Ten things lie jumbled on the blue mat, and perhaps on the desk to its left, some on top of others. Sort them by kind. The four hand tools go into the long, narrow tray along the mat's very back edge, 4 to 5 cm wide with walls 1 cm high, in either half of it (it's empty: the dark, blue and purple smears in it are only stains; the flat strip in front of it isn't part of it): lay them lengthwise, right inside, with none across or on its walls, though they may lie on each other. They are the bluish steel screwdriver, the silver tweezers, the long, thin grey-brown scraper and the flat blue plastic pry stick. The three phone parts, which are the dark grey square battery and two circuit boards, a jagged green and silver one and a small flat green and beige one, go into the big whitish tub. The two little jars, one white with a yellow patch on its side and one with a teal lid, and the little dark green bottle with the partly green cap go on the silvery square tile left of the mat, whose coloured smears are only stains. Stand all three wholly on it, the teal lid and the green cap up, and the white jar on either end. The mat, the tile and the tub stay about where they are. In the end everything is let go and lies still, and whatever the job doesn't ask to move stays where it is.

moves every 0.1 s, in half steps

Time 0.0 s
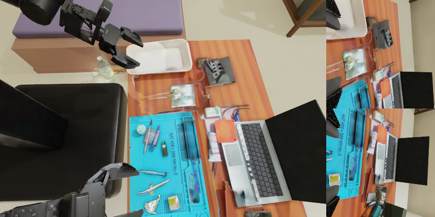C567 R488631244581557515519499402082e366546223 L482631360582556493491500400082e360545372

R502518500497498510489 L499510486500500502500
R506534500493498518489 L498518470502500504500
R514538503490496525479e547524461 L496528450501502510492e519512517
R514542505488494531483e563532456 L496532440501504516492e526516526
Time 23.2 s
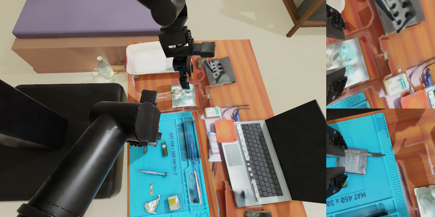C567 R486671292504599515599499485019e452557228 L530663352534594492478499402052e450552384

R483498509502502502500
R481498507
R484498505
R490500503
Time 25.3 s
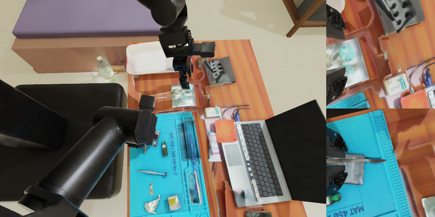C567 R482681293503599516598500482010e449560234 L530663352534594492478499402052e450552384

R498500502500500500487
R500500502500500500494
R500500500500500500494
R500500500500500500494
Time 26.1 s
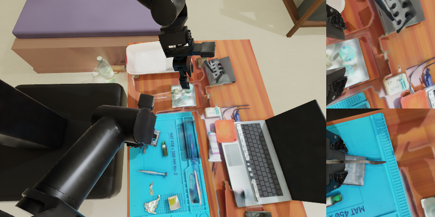C567 R481679293502599515598501482006e449560233 L530663352534594492478499402052e450552384

R504458502
R506448502
R506464504
R505484508
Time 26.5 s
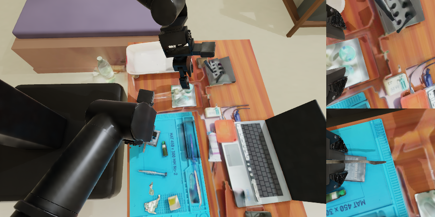C567 R482672293502599516598500482006e450558229 L530663352534594492478499402052e450552384

hold
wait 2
R520498495500498498495
R541498493500496494495
R563498486499490488495
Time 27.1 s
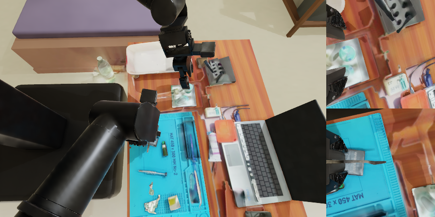C567 R487671293505599516599497485006e452557229 L530663352534594492478499402052e450552384

R569500483499488486495
R573500483499488484495
R574500481499488484495
R572500481499486486495
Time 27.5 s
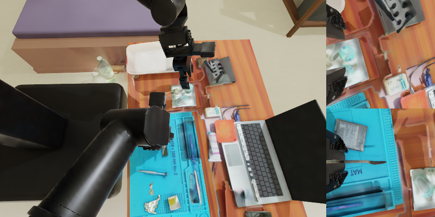C567 R501671291514597517599487494006e457555229 L530663352534594492478499402052e450552384

R574500481497486486495
R576502479497488484495
R573502485497488484495
R543502489499492492495
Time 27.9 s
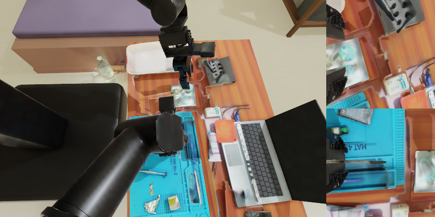C567 R516671288523596518597476502006e460553230 L530663352534594492478499402052e450552384

R537502491499494492495
R541506491499492492495
R545506489497492490495
R529502492498496494495
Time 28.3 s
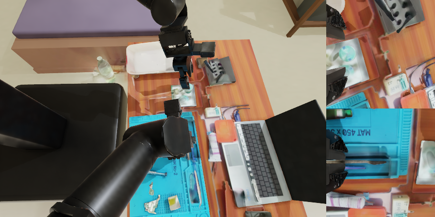C567 R523671286528594518595471507006e462552232 L530663352534594492478499402052e450552384

R516510495
R516514497500498498495
R519514493
R517512493
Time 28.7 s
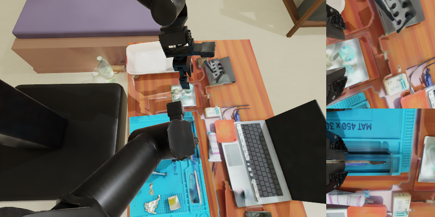C567 R526674286528594519595470508006e462552236 L530663352534594492478499402052e450552384

R515510493
R506512496
R502514496
R500516498
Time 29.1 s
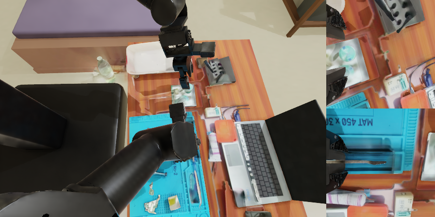C567 R528676286529594519595470508006e462552239 L530663352534594492478499402052e450552384

R498512498
R498506498498498500514
R498502498498498500508
R498502502500500500506
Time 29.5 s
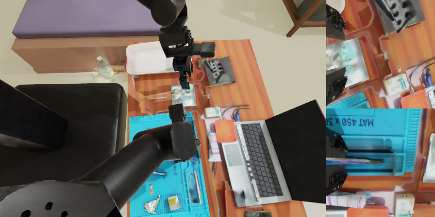C567 R528677285529594518595469509012e462553241 L530663352534594492478499402052e450552384

hold
hold
hold
hold
